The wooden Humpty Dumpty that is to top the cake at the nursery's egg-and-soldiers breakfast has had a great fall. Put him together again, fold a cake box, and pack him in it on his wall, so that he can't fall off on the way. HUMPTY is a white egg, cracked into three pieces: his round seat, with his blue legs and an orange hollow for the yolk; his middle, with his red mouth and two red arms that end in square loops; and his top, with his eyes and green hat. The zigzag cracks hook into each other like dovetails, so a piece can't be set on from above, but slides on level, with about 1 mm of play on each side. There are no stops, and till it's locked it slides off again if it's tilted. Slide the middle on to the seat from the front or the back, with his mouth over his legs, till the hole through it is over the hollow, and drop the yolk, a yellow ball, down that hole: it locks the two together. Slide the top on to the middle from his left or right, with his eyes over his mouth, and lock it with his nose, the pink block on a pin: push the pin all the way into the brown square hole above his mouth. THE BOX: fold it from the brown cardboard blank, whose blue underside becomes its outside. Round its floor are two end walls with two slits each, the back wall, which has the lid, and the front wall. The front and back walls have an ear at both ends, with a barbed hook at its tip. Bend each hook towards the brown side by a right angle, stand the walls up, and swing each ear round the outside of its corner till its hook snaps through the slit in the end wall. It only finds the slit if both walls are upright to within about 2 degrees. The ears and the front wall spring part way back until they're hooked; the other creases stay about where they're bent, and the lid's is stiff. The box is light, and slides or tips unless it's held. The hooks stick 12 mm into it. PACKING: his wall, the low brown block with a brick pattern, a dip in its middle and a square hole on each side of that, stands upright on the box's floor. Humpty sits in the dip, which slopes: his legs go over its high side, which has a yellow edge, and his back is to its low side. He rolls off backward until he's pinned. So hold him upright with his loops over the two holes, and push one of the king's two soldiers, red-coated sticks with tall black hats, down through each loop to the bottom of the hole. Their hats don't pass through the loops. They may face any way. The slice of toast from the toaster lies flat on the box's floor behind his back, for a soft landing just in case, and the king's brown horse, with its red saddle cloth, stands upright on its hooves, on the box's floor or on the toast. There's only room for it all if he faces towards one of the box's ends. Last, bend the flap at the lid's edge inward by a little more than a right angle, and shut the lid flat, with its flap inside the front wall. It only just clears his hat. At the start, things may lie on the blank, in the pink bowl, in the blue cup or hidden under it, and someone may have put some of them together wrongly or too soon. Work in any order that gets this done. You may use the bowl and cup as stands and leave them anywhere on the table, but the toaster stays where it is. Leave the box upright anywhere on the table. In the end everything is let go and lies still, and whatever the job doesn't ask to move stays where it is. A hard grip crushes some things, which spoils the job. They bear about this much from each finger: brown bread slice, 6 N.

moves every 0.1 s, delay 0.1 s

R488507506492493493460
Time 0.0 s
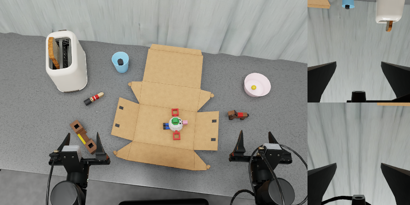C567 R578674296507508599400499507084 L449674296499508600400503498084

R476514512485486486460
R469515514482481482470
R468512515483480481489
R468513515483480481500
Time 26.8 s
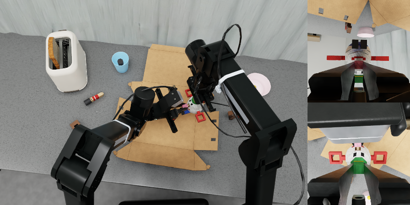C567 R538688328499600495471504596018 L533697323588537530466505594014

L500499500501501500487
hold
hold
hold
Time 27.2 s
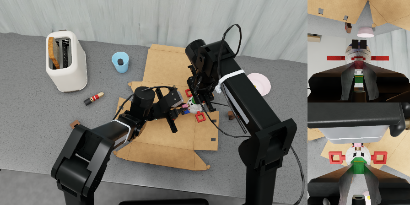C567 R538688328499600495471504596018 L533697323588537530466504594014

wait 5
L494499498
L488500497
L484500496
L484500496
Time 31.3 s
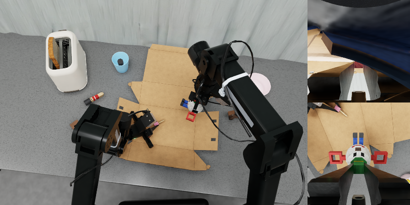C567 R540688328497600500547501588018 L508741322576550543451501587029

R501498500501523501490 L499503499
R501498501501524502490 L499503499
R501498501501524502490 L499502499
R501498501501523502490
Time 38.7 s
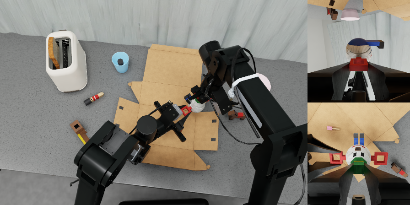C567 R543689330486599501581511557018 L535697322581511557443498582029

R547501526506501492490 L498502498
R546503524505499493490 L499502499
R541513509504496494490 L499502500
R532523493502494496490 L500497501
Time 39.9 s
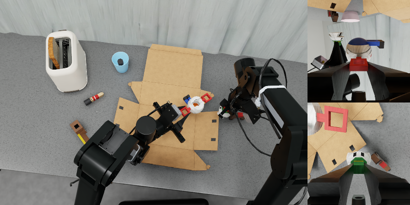C567 R570706325491600504572504569018 L534698322582512557443499582029

R522528482501492498490
R514518490501494498490
R514518491502493498490
R518523486502492498490
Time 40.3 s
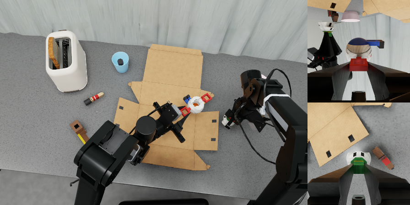C567 R576714320491600503566503575018 L534698322582512557443499582029

R522528481501492498490
R515518490501494499490
R511517495502495499490
R509520496501496499490
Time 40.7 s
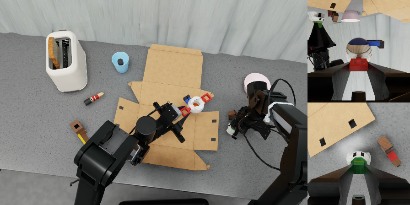C567 R582721314491600503561503579018 L534698322582512557443499582029

R509523493500497498490
R508519495501497498490
R508515496501497498490
R507511497
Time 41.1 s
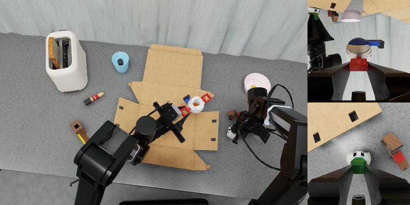C567 R584728312491600502558503581018 L534698322582512557443499582029

R505510499
R504510499
R504511499
R504511499
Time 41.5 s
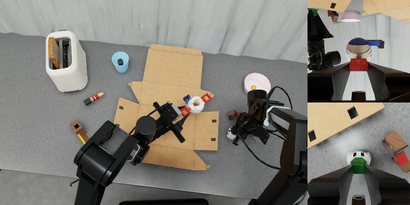C567 R584731312491600502558503582018 L534698322582512557443499582029

R503511499
R503508498
R503505498
R503503499
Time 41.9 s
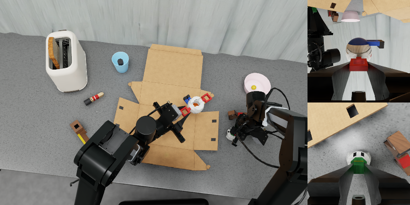C567 R584733312491600502558503582018 L534698322582512557443499582029

R503503499500500499518
R503503498500500499518
R503502499500500499514
R502501499
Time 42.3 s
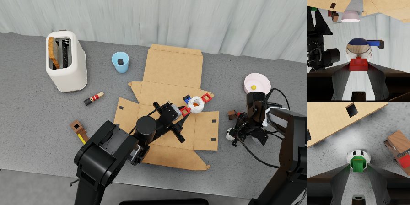C567 R584734312492600503558503582034 L534698322582512557443499582029

R502500500
hold
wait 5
R502478501
R505455502500499500500
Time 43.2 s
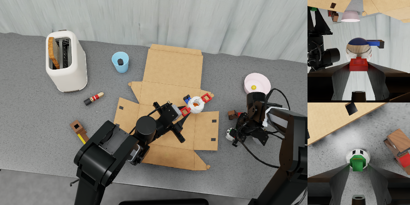C567 R585732311492600502558503582034 L534698322582512557443499582029

R511449519502495499505
R515458531502490499505
R518470539503487498500
R521476541503486498500
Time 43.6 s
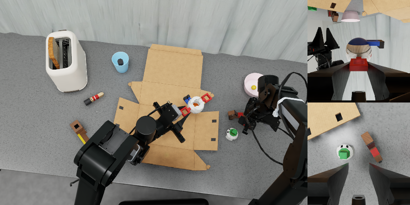C567 R591714324494600507550497587038 L534698322582512557443499582029

R524484545503485497500
R527491546504483496500
R529501545504482496500
R531508545504482495500
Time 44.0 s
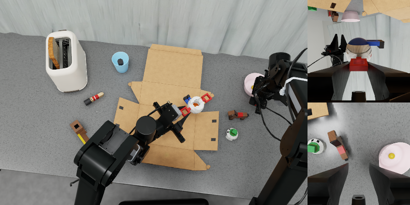C567 R601710344496599512532489594038 L534698322582512557443499582029

R531519541504482495500 L498498501501503498490
R530527537504482495500 L496496502502506496490
R526531529504485495500 L495497503502507496490
R521531522503487496500 L495500502501506496490
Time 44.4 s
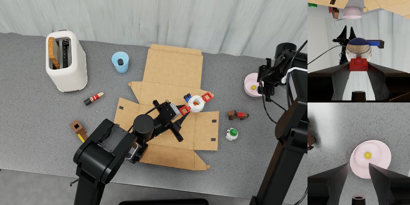C567 R611719357498599516513484598038 L534696322584508553447498585029

R514523518503490497500 L497501501500505497490
R511516515503493497500 L497501501500503498490
R505507509503496498500 L498501500
R502502506502498499500 L499503500
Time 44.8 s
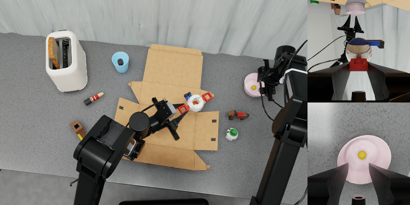C567 R616727362499598518502482598038 L533695322588504548452497588029

R501501504 L499504500
R501500503 L499504501
R500501502 L499504501
R500501502 L499503500
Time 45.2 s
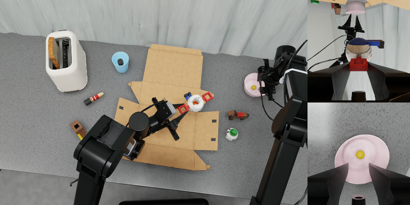C567 R616727363500598519501481598038 L533696322588504548452498588029

L499502500
L499502500
L500502500
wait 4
R500509503
R500517505
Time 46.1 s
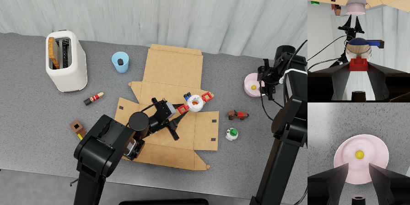C567 R616728363500598519501481598038 L533696322588504548452498588029

R499520504
R498516504501500500500
R499510505
R499506504
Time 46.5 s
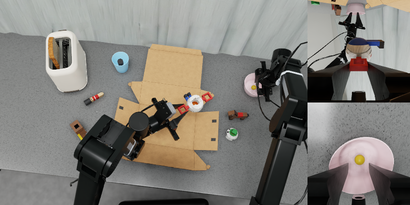C567 R617734365500598521500479598038 L533696322588504548452498588029

R498508501
R498508501
R499507502
R499507502
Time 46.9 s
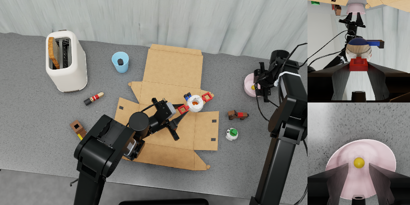C567 R616737366500598520500480598038 L533696322588504548452498588029

R499507502
R499505502
R499502501500501500462
R499500501500501500462
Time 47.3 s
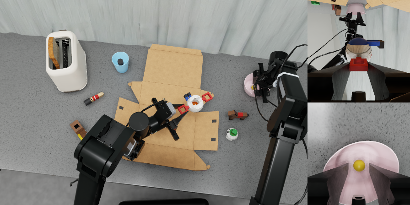C567 R617739366500598520500480598031 L533696322588504548452498588029

R499500500500501500477
R499500500500501500481
R499501500500501500481
R499501499499500500481
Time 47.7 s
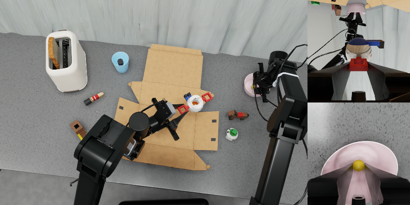C567 R616739366500598521501479598021 L533696322588504548452498588029

hold
hold
hold
hold
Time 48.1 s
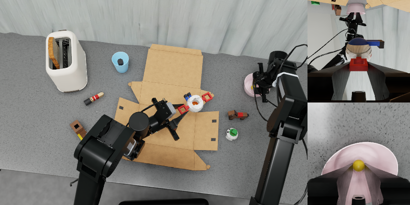C567 R616739366500598520501480598021 L533696322588504548452498588029

hold
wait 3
R500485500 L500501500
R500470500 L500502501499500500490
R499460500
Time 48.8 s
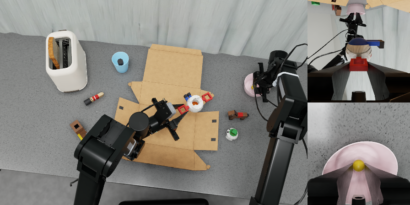C567 R616736365500598518501482598021 L533697322588505548452499588029

R500455501
R497457498501499500490
R494460496500498501490
R478464489500490500490
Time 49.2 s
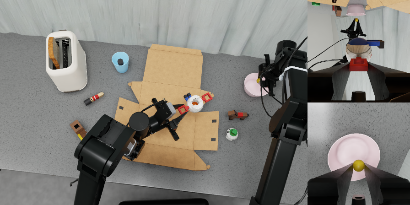C567 R616720366500598519500481598021 L533697322588505548452499588029

R462468483500482500490
R451470482502477500490
R449473483503475501490
R450474482502475501490
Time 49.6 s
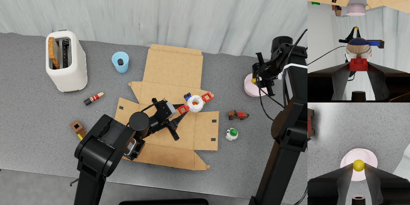C567 R600709358495598518476482595021 L533697323588505548452499588029

R451474481502475501490
R450473480502475501490
R450473478501475501490
R450474477501475500490
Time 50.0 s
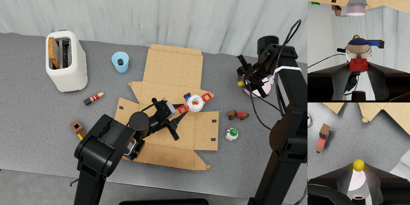C567 R581700350490598516448481583021 L533697323588505548452499588029

R450474476500475501490
R450474477500475501490
R450474476500476501490
R450474475500476501490
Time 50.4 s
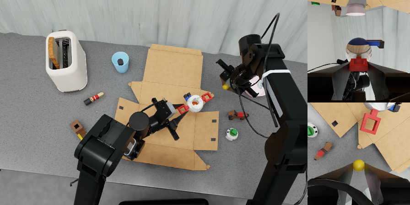C567 R562690341486598512425481564021 L533697323588505548452499588029

R450474474500475501490
R451473475500475501490
R450472476501476502490
R466490483501484502490
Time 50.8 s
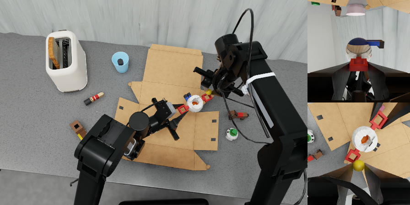C567 R545682333484598507411482541021 L533697323588505548452499588029

R483508491501491502490
R495514497501496501490
R495510500501497502490
R495503501502498502490
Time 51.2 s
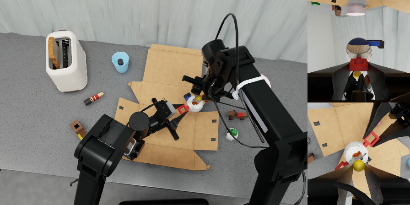C567 R539685329483598504407482531021 L533697323588505548452499588029

R496499501
R497497501
R498496501
R498497500
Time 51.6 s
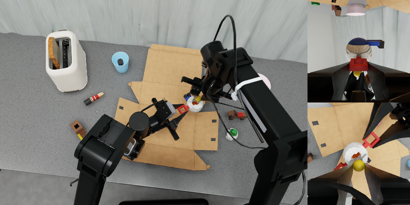C567 R538686329482598505406482530021 L533697323588505548452499588029

R498497501
R498497501
hold
hold
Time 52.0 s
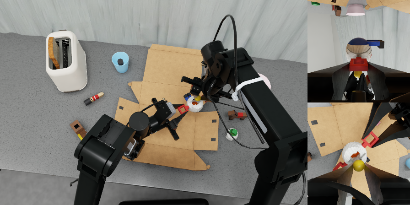C567 R538685329482598506406481530021 L533697323588505548452499588029

hold
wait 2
R500504501
R501508501
R501510501
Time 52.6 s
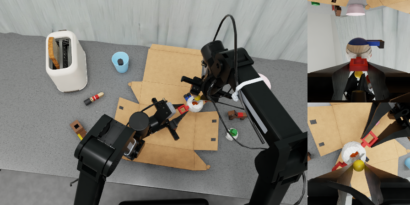C567 R538686330481598506406480529021 L533697323588505548452499588029

R501506500
R500506500
R501509500
R501510501
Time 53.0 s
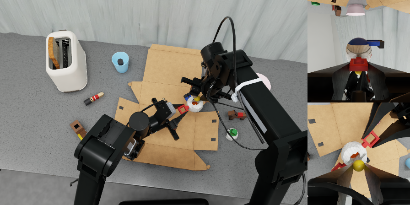C567 R538688330481598507407480529021 L533697323588505548452499588029

R501509501
R501507500
R500505499
R500504499499500500514
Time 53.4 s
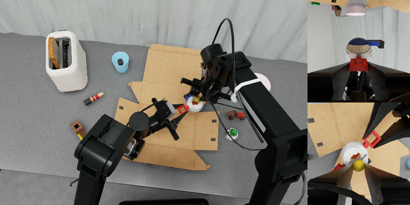C567 R538689331481598507407480529021 L533697323588505548452499588029

R500504498499500500512
R501504498499500500509
R501503499
hold
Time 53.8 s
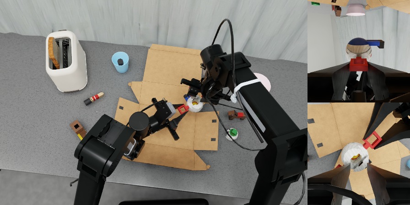C567 R538690330481598507407480529031 L533697323588505548452499588029

hold
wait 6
R506486497504496500509
R512471494509493501509
R525483489517487502506
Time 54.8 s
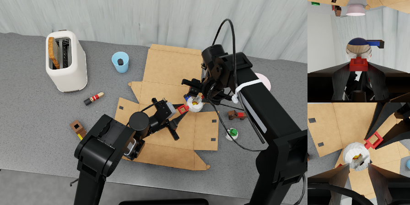C567 R540686329480597510406478525039 L533697323588505548452499588029

R533504486523482503500
R536520488527479504500
R534520493530477505500
R533520494531477504500
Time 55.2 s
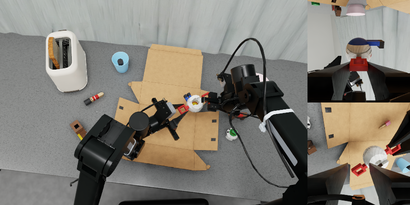C567 R555692321469590530405469497040 L533697323588505548452499588029

R532522493532477504500
R532524492532476504500
R532524492533475504500
R532526491533475503500 L500500499
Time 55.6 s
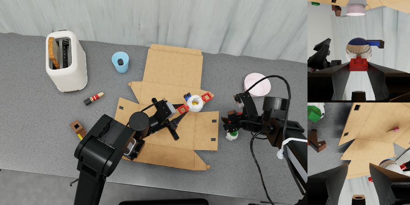C567 R569704315453574549413469463040 L533697323588505548452499588029

R532527489533475503500 L499499499
R531530488533476502500
R530532486532477502500
R526527488528480502500
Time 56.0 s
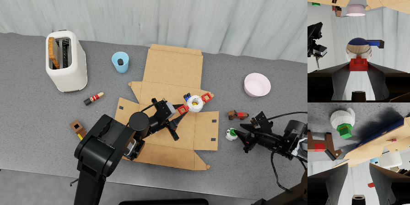C567 R583718310435552555429482432040 L533697322588505548452499588029

R520523488524483502500
R511515490518487502500
R506509492514491502500
R501501496508495502500
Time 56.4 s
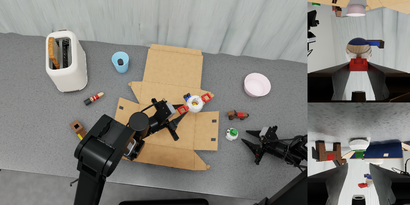C567 R591728306424538553442499419040 L532697322588505548452499588029

R498497498504498503500
R498494500501500503500
R498495500
R498495500
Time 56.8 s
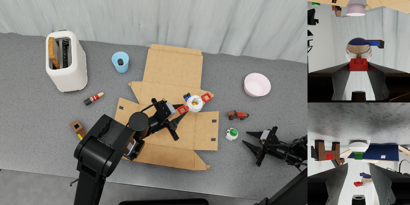C567 R591728306423536553444501417040 L532697322588505548452499588029

R498495500
R498496500
R499498500
hold
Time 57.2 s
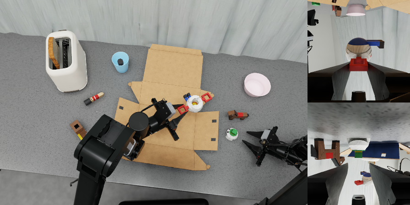C567 R590727306423535553443500418040 L532697322588505548452499588029

hold
hold
R492503506
R486506510
R485507513
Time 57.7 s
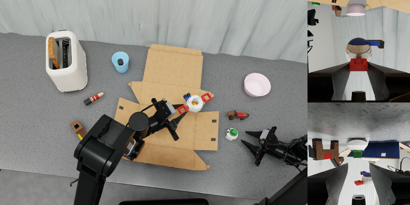C567 R587728307422534553444499417040 L532697322588505548452499588029

R490506512
R493504511
R497502507
R497502506
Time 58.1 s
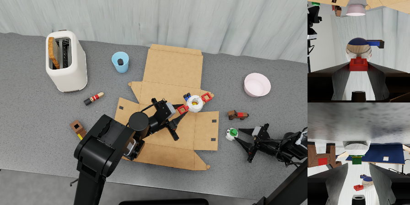C567 R584730310423535553443499418040 L532697322588505548452499588029

R496503506
R495503506
R496502506
R496502506
